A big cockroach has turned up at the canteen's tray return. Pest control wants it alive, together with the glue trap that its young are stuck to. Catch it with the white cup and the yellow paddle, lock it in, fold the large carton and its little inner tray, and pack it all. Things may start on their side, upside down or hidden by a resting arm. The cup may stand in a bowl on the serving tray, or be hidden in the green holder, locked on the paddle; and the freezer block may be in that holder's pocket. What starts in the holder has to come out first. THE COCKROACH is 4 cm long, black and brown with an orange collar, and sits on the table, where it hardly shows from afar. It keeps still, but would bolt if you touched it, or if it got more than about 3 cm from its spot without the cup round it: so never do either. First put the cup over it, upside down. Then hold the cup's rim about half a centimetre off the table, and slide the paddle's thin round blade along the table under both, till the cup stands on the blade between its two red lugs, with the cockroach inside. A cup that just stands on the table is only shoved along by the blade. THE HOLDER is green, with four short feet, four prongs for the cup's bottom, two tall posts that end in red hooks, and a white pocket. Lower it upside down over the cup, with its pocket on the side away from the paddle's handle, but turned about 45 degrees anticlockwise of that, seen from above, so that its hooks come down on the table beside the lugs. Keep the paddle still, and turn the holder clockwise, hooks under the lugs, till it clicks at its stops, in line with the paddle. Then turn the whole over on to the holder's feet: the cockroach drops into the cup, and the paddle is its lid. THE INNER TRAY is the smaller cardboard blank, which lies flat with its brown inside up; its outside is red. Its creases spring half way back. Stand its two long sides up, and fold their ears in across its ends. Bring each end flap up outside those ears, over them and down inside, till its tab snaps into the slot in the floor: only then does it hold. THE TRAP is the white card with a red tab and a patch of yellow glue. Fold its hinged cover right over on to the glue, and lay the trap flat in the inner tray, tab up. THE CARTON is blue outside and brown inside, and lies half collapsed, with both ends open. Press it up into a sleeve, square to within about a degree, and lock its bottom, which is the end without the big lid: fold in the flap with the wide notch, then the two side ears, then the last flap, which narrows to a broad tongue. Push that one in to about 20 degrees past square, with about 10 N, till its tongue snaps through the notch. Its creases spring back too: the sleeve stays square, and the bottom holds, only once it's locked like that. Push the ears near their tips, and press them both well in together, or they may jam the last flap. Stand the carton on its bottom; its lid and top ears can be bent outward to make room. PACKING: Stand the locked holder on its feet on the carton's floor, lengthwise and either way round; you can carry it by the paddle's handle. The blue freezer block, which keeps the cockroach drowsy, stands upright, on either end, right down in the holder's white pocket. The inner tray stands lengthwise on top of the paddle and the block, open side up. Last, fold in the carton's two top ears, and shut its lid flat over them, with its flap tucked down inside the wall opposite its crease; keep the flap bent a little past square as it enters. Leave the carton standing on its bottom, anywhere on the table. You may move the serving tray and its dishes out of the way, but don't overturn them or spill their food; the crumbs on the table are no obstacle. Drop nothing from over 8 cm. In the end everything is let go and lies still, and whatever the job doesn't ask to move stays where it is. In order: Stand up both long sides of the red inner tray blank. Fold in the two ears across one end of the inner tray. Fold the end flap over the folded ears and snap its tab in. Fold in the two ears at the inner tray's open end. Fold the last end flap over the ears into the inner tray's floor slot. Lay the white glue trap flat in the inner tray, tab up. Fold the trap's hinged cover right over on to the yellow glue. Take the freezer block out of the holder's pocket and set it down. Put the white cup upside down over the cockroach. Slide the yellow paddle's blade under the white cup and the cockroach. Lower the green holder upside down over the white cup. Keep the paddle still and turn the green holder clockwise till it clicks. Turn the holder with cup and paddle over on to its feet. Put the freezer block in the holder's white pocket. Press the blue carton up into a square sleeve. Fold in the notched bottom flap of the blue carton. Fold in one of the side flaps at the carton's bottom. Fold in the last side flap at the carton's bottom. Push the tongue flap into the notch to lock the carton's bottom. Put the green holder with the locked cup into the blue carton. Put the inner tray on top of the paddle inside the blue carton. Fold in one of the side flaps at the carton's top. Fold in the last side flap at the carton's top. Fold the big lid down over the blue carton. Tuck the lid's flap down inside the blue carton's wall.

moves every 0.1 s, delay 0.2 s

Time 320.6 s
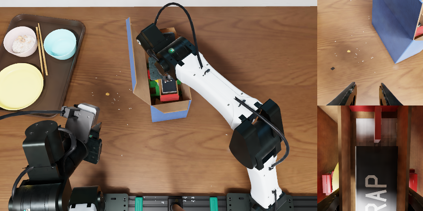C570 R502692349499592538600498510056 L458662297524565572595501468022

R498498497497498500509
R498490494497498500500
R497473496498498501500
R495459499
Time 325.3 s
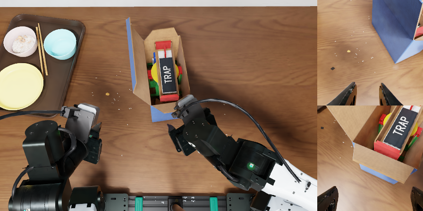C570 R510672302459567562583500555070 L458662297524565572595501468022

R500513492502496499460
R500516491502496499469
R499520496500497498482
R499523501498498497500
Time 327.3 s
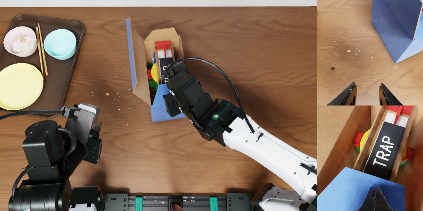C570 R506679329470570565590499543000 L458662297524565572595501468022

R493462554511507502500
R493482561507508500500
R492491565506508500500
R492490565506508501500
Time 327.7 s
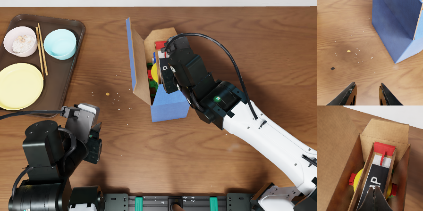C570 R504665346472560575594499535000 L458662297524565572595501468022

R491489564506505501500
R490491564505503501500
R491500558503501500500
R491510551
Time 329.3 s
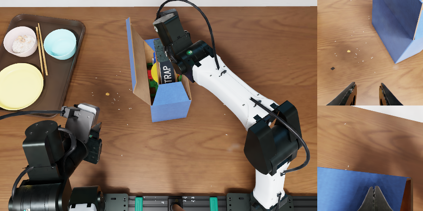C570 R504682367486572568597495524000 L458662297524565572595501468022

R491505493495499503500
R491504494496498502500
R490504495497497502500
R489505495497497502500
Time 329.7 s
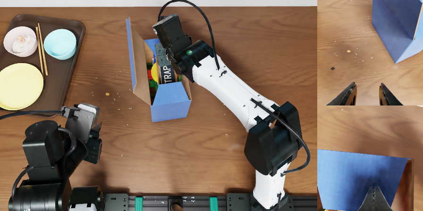C570 R505684364488577563597496523000 L458662297524565572595501468022

R489505495497497502500
R489505495498497502500
R490505495498497502500
R490505494497497502500
R490505494497497502500
R490505494498497502500
R490505494498497502500
R490505494497497501500
R490505494497497501500
R490505495498497502500
R490505495498497502500
R490505495498497502500
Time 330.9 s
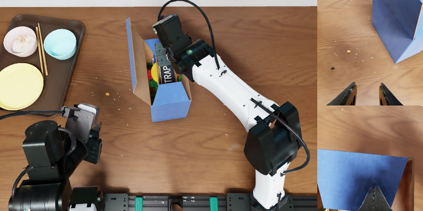C570 R505684364488577562597496523000 L458662297524565572595501468022

R490505494498497502500
R490505495498497502500
R490505495498497501500
R490505494498497502500
R490505495498497502500
R490505495498497502500
R490505495498497502500
R490505495498497501500
R490505494498497502500
R491491496498498502500 L502500512495499494540
R492476496498498501500 L504500524490497489540
R500460495495505507500 L508504539482496481540
R509450495495514514500 L512506545478495476529
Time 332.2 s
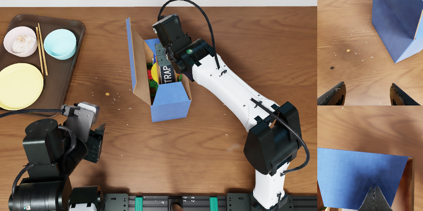C570 R505683363488579561597496524000 L458663298525567570595498469052

R515461488491523522500 L514508547476494472517
R524475484488531526500 L516507546475494470500
R527481479486535529500 L516505547476494469500
R525475478488537532500 L517503546476494469500
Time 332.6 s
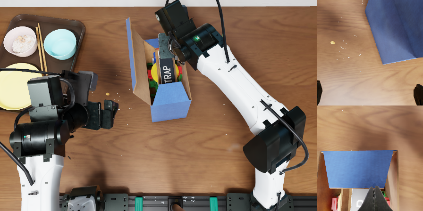C570 R509675360489585552599510505000 L460670316539579547592466482090

R525474475488538533500 L524500544476494470500
R525481473486538532500 L531498543477495472500
R525486472484538532500 L538490531484496483500
R524489472483538532500 L544483520491497492500
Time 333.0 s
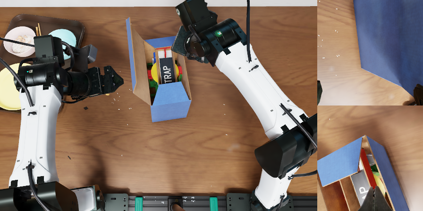C570 R517670355485587548590532470000 L464674329556577530581442500090

R524488472483538532500 L547480509495498502500
R523487471483537532500 L544484506496497509500
R517495472485535528500 L540499505496496515500
R512503473486533523500 L537510505495495519500
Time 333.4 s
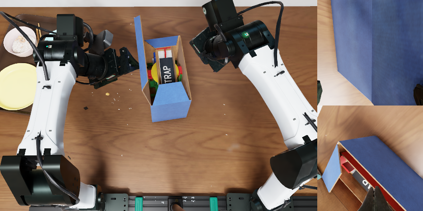C570 R527668349478588541558546432000 L477670336561576523577437506090

R497517481491522510500 L528524505495495515500
R487526489496513500500 L520533504496495511500
R486522493499506496500 L510531503498494500500
R489515493500503495500 L506529499498495493500
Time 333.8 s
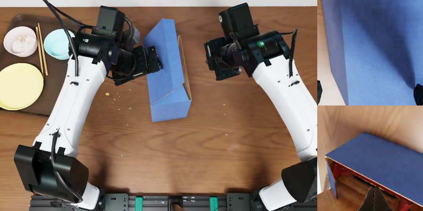C570 R530672343474589538524544413000 L491673338548585522586449507090

R497508497500502496500 L507525496498497485500
R500507497500501496500 L510519493498499480500
R500506497500501497500 L508515491497500483500
R499507497 L506513489495500487500
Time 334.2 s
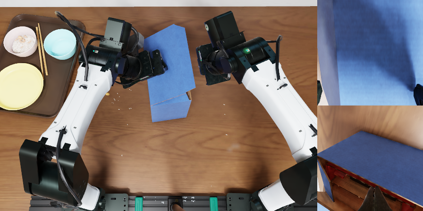C570 R527674342477589538524543413000 L494680340555579527581441507090

R499507497 L504508489495501492500
R499506497 L502505489496501496500
R499506496 L502503491497501498500
R499506496 L502503492
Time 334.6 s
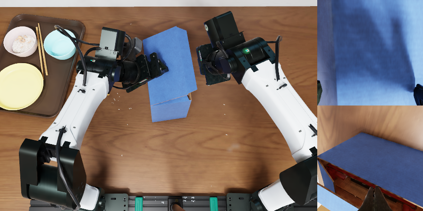C570 R527675343478589539523543413000 L495683339565572526572431509090

R499506496 L502503493
R498506496 L501503493
R498506496 L501503493
R499504497 L502503493
R500504498 L502503493
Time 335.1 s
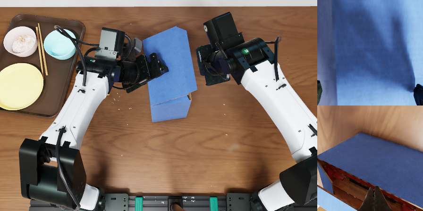C570 R527675342478590538523543413000 L495683339565571526572431509090

R500504498 L501503493
R499503498 L501503493
R500503498 L502503493
R500503498 L502503493
R499503498 L501503493
R499503498 L502503493
R500503498 L502503493
R500503498 L501503493
R499503498 L501503493
R499503498 L502503493
R499503498 L502503493
R499503498 L501503493
R499503498 L502503493
R499503498 L502503493
R500502499 L501503493
L501503493
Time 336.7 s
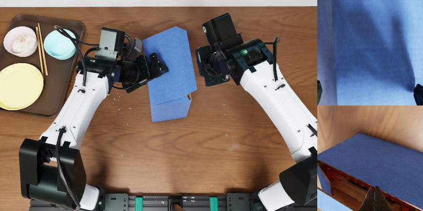C570 R527676342479590538524543413000 L495683339565571526572431509090

L501503493
L502503493
R494498501502500494500 L502504493498501498500
R488497502504500488500 L502504494498501497500
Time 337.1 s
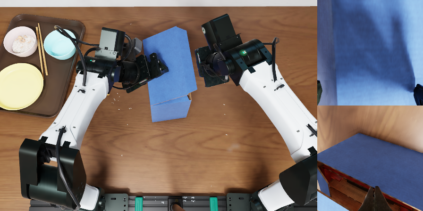C570 R527676342479590538524542413000 L495683339565571526572431509090

R482498500502498492500 L504503493498501496500
R482497499501498499500 L506501493498502496500
R477500496498495509500 L510499491498503496500
R471504492496493514500 L513497490498504496500
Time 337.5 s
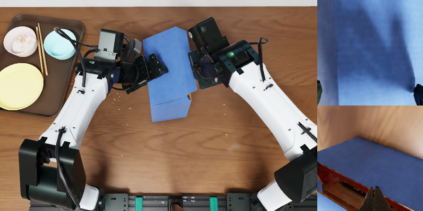C570 R525677341489591540529541414000 L495684339567570526571430509090

R468509491496492519500 L513498490497504497500
R466511488494492522500 L514498490497505497500
R465505484493491525500 L517498489497505498500
R466498483493492526500 L518498489497506498500
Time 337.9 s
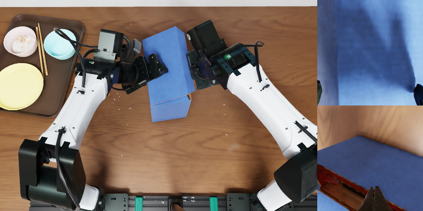C570 R521682342482590540527544414000 L495684339567570526570430509090

R465492481493491527500 L520497489497506499500
R462487479493490527500 L522497489497507498500
R466483480494490524500 L523498489497507500500
R467482481495490522500 L524500489497507501500
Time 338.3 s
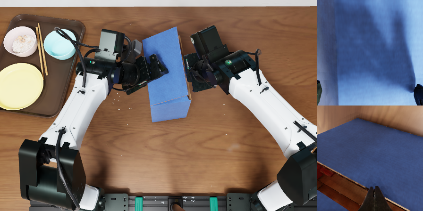C570 R518684342469587539520546413000 L495684338565571525572431510090

R472483482496490520500 L521504491496506503500
R476484484496491519500 L518510492496505505500
R479486485496491516500 L516514493495505507500
R482486487497492514500 L513518494495504509500
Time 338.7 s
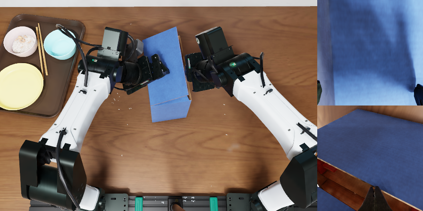C570 R517684342461584538515547413000 L496683337562574524575434511090

R483486487498492512500 L512521493494504511500
R483487487498492511500 L512524493494504513500
R483487487498492511500 L511527493494503513500
R483486487499492510500 L510529492494503513500
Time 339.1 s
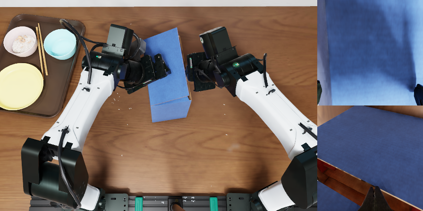C570 R517684342457582537513546412000 L496683337557579523579440512090

R483486487499492510500 L508530492493503512500
R484487488499492509500 L506530492493503511500
R489488491500494508500 L501529494494501512500
R494490494500496507500 L496528497495500513500
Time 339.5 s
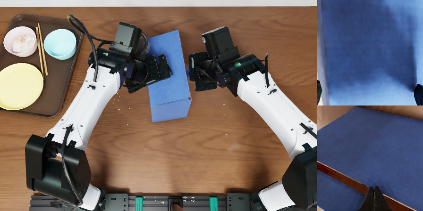C570 R518684342457582537512546412000 L497684337550584523584447512090

R498490495500497508500 L495526498495500513500
R501491496500497509500 L493523499496499513500
R512483497500497510500 L488529497494499516500
R521475498500497511500 L483535494493499519500
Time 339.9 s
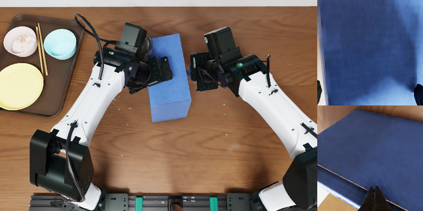C570 R519684342456582538510546412000 L497688337545587521587452513090

R539464501501497511500 L483534495493499518500
R550454502502497512500 L482537494493499518500
R538452504505496511500 L482537494493499517500
R522453506509494510500 L482537494493499516500
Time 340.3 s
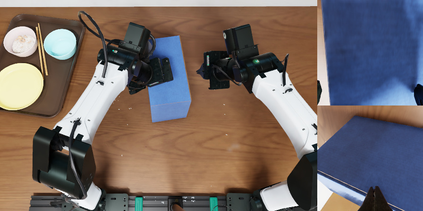C570 R529683342451581534504541409000 L496689337541589519589456514090

R505463501508493507500 L484526495494499514500
R500471500507494506500 L486514496495499512500
R498475500507496505500 L489496498498500509500
R499476500506497504500 L493478501501500505500
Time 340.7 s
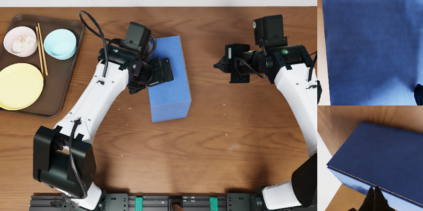C570 R538677343446577534503541409000 L496689337540590519589458514090

R500477501506498503500 L500461507504501500500
R501477501506498503500 L506446513508502495500
R501477501506498503500 L496441510509502489500
R501477501506498503500 L483442506507502484500
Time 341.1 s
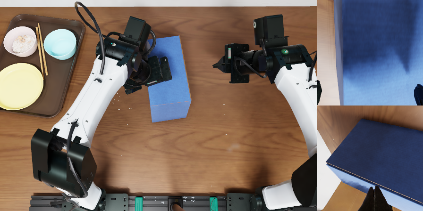C570 R537676343445577533503542409000 L494679335536592517591461515090

R501477501506498503500 L478453502506502485500
R501477501506498503500 L485458501507503487500
R500480500505498503500 L497470498506505492500
R499486500503499502500 L502480499505504495500
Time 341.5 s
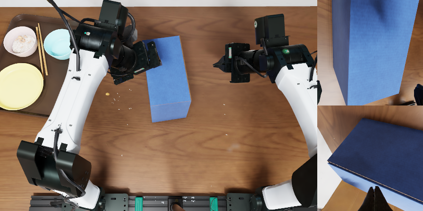C570 R537675344445576534504543410000 L488669337545587520586451517090

R499494500 L503485500505503497500
R500499500 L502487500505502497500
L501487500505502498500
L501487500505501498500
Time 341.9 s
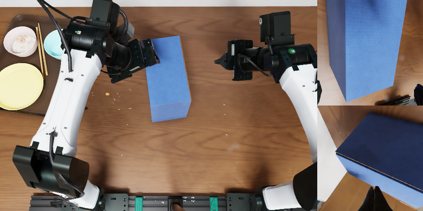C570 R537671344443574536504547412000 L488666336550585519584447514090

L500488501504501499500
L500489500504501499500
L500489501504501499500
L500489501504501499500
L500489501504501499500
L500489501504501499500
L500489501504501499500
L500489501504501499500
L500490500503500499500
